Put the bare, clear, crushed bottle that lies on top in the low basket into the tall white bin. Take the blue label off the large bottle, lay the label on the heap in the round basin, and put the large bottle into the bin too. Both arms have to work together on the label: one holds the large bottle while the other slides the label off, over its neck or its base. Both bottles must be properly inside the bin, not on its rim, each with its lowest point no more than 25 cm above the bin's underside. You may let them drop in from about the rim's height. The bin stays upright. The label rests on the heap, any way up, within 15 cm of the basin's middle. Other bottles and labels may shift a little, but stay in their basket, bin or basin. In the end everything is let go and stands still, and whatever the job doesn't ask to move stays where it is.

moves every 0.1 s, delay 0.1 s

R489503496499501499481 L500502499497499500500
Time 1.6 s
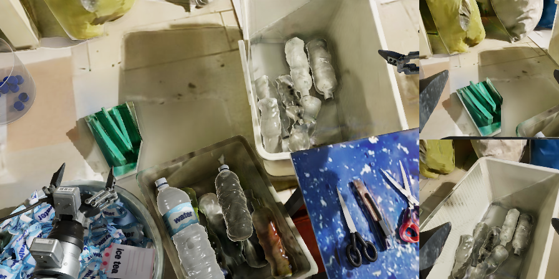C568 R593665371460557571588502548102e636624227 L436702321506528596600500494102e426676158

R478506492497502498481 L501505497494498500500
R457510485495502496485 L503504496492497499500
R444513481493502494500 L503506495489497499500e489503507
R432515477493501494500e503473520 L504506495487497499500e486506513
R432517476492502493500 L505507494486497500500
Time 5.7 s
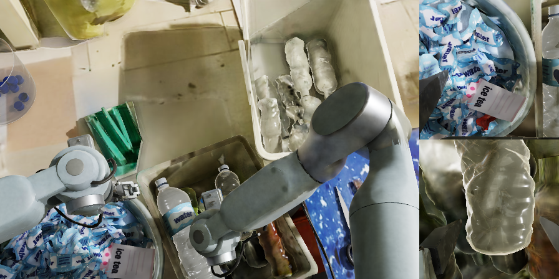C568 R521773297524595520594472519083e560637311 L443729302493599507596505529102e370640253

R503504501500501500463
R501501500500500500473
R501500500500500500476
R501500500500500500476
R501500500500500500477
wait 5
R498489499
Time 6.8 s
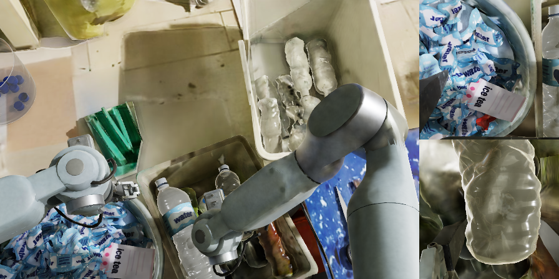C568 R522774297524595520594472519070e560635312 L443729302493599507596505529102e370640253

R497477497
R492458495502499501490 Le500488507
R489444494503499502490 Le499485509
R487436492503499503490 L498500501
R487434492503499502490
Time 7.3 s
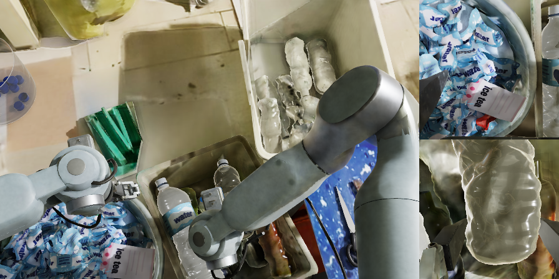C568 R520753295523594523595473518070e562624313 L443728302493599507596505529102e370637254

R485435500503498503490
R483436509504498504490 Le500483509
R483442527506499504490 Le500481511
R481449538507499505490 L497499501
R481456549508500505490 L500500500
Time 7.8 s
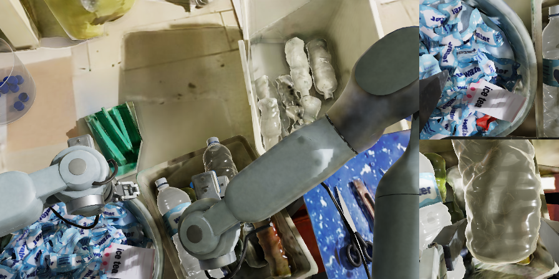C568 R513724303518594531596476517070e567605313 L442729302493599507596505529102e370633256

R482459553508500505490
R482461556508501505490e516480492 Le501486508
R482461556508501505490e514483493 Le501485509
R487462557508501505490 L504502501500500502500
R493463559508502506490 L512506500
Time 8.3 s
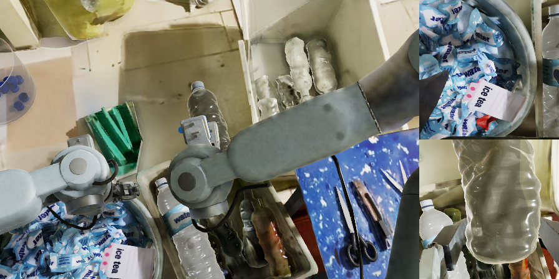C568 R505705328510590542597482515070e576594309 L443729302492599507596505529102e372631260

R510469558507503506490 L523511499498499502500
R524474557507503506490 L527515500497498504500e528505536
R542485548505505505490 L536518500497499504500e538507543
R552494540503505505490 L537520501498499505500
R558501533501505504490e552512468 L539521501498498505500
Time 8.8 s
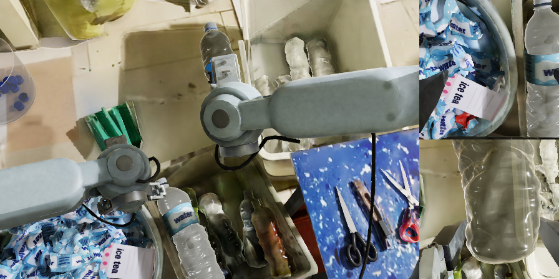C568 R518695354503586550599491509070e594591299 L460736303487599503595511531102e386637275

R560503529501505504490e547514467 L538521500497498505500
R559505527500505505490 L537522501497498506500e553509532
R561505528500505504490 L536524502497498507500e556508529
R558515529501505503490 L529526503498498508500
R553527526501505503490 L523528503498497508500
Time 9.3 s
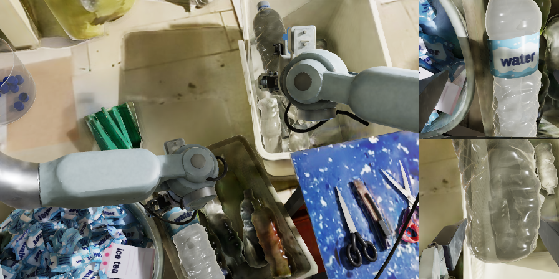C568 R546698369500585552600499502070e613596286 L481746302479598497592521532102e410645289

R538541516500503501490 L515527500497497508500
R526547511 L509524501498497507500
R513540505 L502518503499497506500
R508529503 L500513503499498505500
R503513502 L497506505500499503500
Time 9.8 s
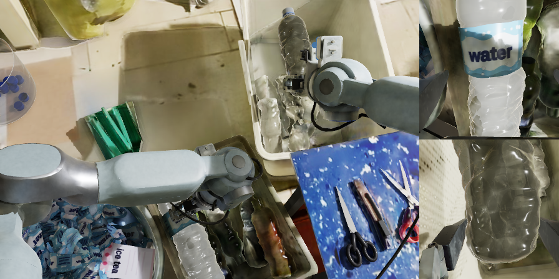C568 R558716375501585552600500499070e615602285 L488757300470595490588531535102e426652292

R501505501 L495502505
L494500505
L495500505
L495500505
L497500504
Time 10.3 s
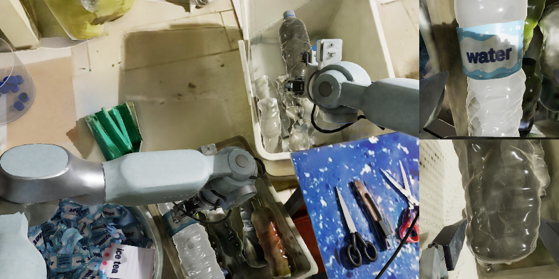C568 R559717375501586552600499499070e615603285 L487757301469595490588532535102e428652292

L499500502
hold
hold
hold
R499500500500500501533 L495507500
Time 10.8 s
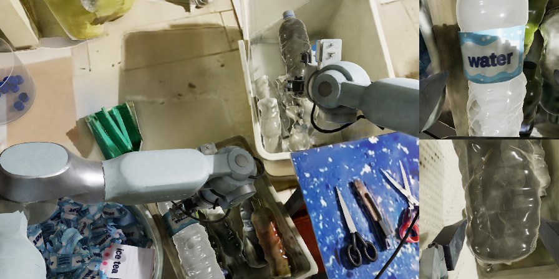C568 R558717375501586552600499499070e614603285 L486757301469595491588533535102e428652292

R499500500500500501533 L491515499500499500500
R501500500500501500528 L487522498
R501500500500501500510 L488525497
L490524497
L490523497
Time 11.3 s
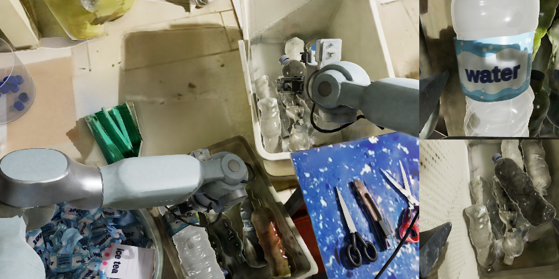C568 R558717375501586552600500499101e614603285 L483767301469595491588532536102e427655290

L491520497e497515490
L492518497e497515490
L496510497499499500460
L499503499500499500460
L500500501500500500469
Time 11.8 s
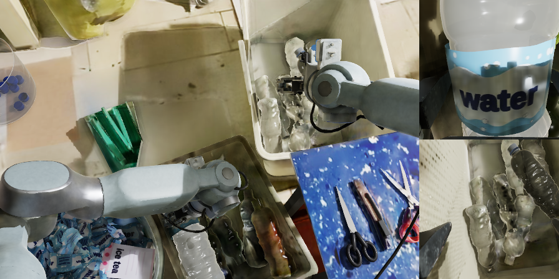C568 R558717375501586552600500499101e614603285 L480773300469595490587533536087e426660287

L500500500500500500476
L500500500500500500476
L500500500500500500476
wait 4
R499489497 L501488501501499500490
R497478495 L501476503501499499490
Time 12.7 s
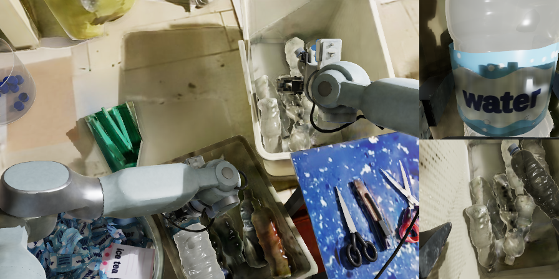C568 R558716375501586551600500498101e615602284 L480772300468594490587533537087e424658287

R490460490500498501500 L504461506502498497490
R484449485500496501500 L504452506502497497490
R471452480501490502500 L503449509503496495490
R460462476502484503500 L500450512504494493490
R450479470501479505500 L491455517507490491490
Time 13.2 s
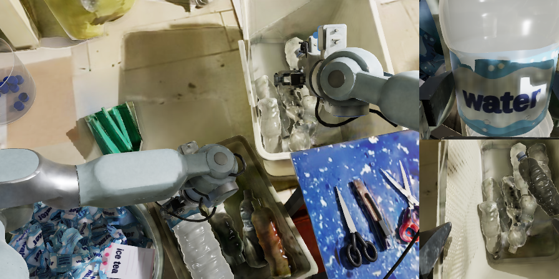C568 R548697366493586551599502511101e620598278 L480750304475597492586525545087e413650287

R444488468501476506500 L486458521509488488490
R444495466500474505500 L481467523509486486490
R444496466500474505500 L481474524509486486490
R446499464500474505500e494491506 L479480523509485486490
R448503460500475505500e491489510 L479482522509485486490
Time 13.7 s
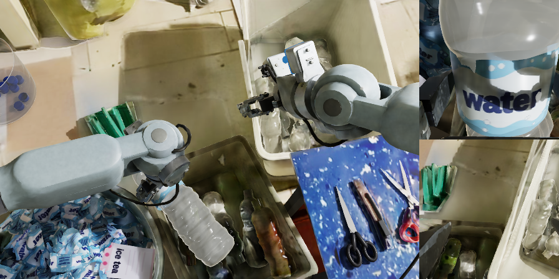C568 R520693350462583542584512554101e621597276 L470735316498600506574497567087e391643277

R456510455499477503500 L478483521509485487490
R460515451499478503500 L479483521509486487490
R467521447498480502500 L480484520509486487490e471511455
R473526444497482501500e490500513 L479485520508486487490e476516454
R480524449498485501500e490499513 L486489515506489489490
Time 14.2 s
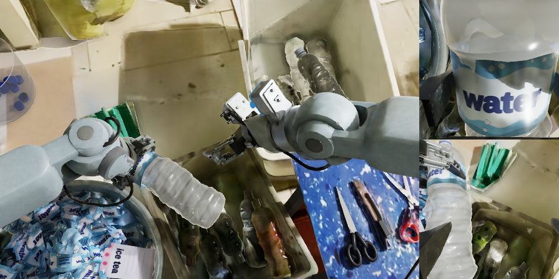C568 R501700327445580523558516580101e617595281 L459727328517596524551471581087e375643259

R485523455498487500500 L489491511505492493490
R490517467498491500500 L496495504502496496490
R492512476498494500500 Le502516490
R497506488499497500500 Le504517493
R499503494 L503501499
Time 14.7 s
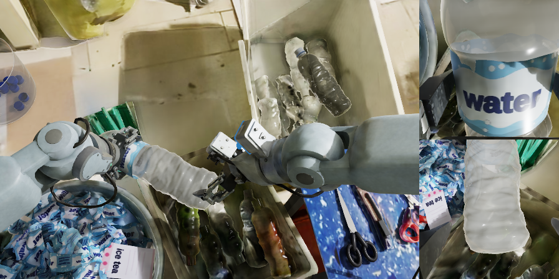C568 R496707312442580514545518587101e613596285 L456725330521593529543464583087e371647250

R500501498
R500501498
hold
hold
hold
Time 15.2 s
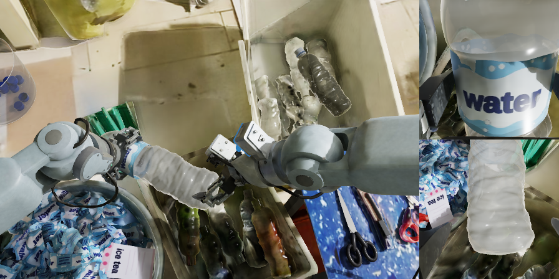C568 R496707312442580513545518587101e613596286 L456725331521593529542464583087e372648249

hold
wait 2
R495509500
R490518501500499500500
R486525502500498499500
R484527505
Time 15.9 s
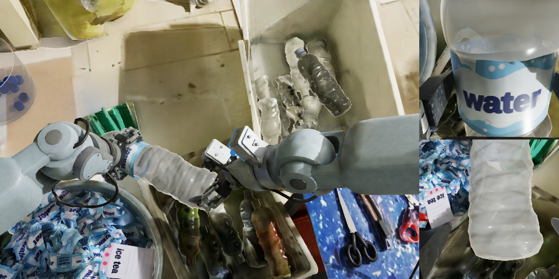C568 R492713312442581512544518588101e608599291 L456725330521593529542464583087e372648249

R484525505
R486523505
R488519505
R489516504
R494509504500500500460
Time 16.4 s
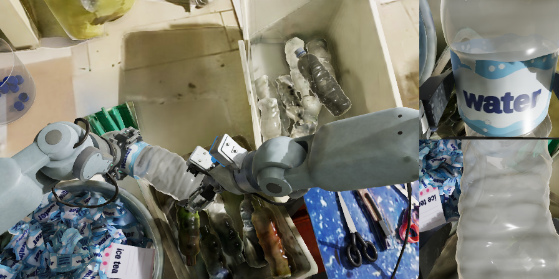C568 R485724313442581512543518588101e600605299 L456725330521593529542464583087e372648249

R498503503500500501460
R500499503501500501460
R500499502500500500477
R500499501500500500477
R500499501500501500477
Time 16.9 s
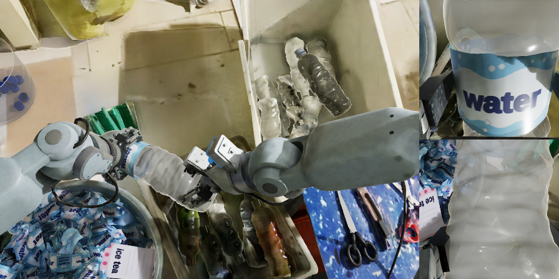C568 R485725313442581512543518589075e598606300 L456725330521593529542464583087e372648249

hold
hold
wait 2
L490499505
L480499510
L465499518
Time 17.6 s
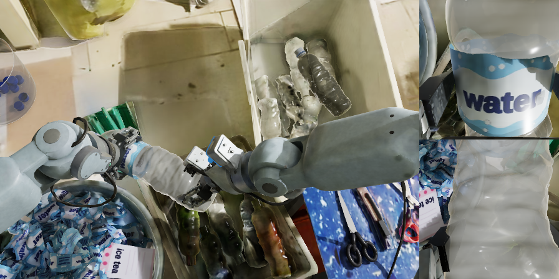C568 R484725313442581512543518588075e598606300 L453725332522593529543464583087e371648248

L458499522e497506485
L453498525e498510485
L454500523
L454500522
L453499523
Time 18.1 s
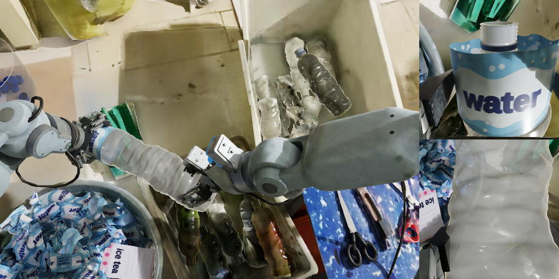C568 R484724313442580512543518588075e598606300 L433725342522593529544464583087e370649243

L449498526e503508497
L446497528e506512499
R503495508500503499490 L452500516
R505488515501507499490 L459501505500499500490
R508475529502513499490 L475502480501501501490
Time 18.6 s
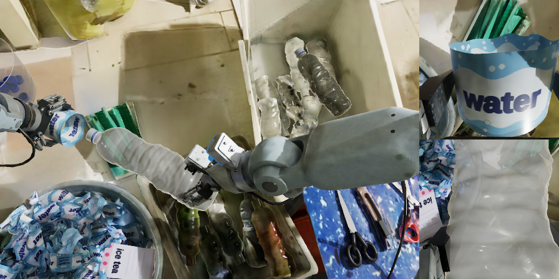C568 R486723317444581516548517586074e600605299 L410724350521593529544464582087e369648239

R511467535502517499490 L487503462e487496461
R512459545504520499490 L503504444500502501490e486493452
R513456546504522499490 L512503438500503500490
R517456547504522498490 L514503435500504501490
R522458547503522498490 L516504433500503501490
